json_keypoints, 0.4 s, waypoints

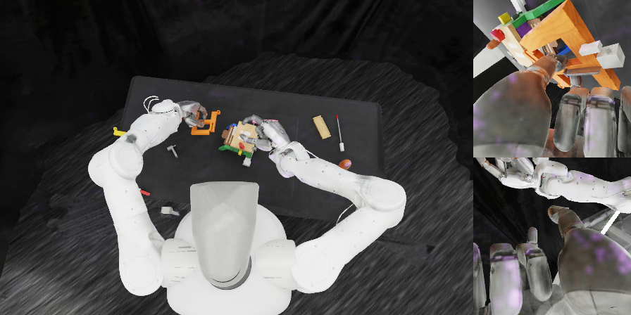R 455 -39 298, 21 93 -30, -95 12 -28, 32, tips -46 -75 199, -44 -115 199, -24 -78 98, -3 -82 92, 18 -87 80. L 559 129 135, -17 -43 -89, 98 -1 -19, 13, tips -41 82 193, -42 103 194, -25 75 101, -5 78 96, 15 80 86. Camera 42 -27 1288, 30 1 -96, 2 -100 -1
{"right": {"points": [430.1, -151.2, 333.3, 479.8, -42.5, 305.1, 430.0, -36.2, 290.4], "thumb": [-46.1, -75.0, 198.9], "index": [-43.8, -114.9, 199.2], "middle": [-23.6, -78.0, 98.2], "ring": [-2.6, -81.6, 91.9], "little": [17.5, -86.7, 80.2]}, "left": {"points": [579.8, 180.4, 241.3, 575.7, 128.6, 131.9, 542.8, 128.9, 138.1], "thumb": [-41.1, 81.9, 193.3], "index": [-42.1, 103.4, 194.0], "middle": [-25.4, 74.9, 100.6], "ring": [-5.2, 77.6, 96.0], "little": [15.2, 80.4, 85.8]}}

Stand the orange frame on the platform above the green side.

{"right": {"points": [390.8, -125.3, 332.1, 431.4, -15.3, 294.8, 387.9, -23.5, 263.1], "thumb": [-45.8, -75.7, 198.8], "index": [-43.7, -114.6, 199.1], "ring": [-2.7, -81.7, 91.8]}, "left": {"points": [507.8, 162.4, 308.9, 462.9, 92.2, 222.0, 445.8, 93.4, 232.3], "thumb": [-41.3, 81.6, 193.5], "little": [15.2, 80.5, 85.7]}}
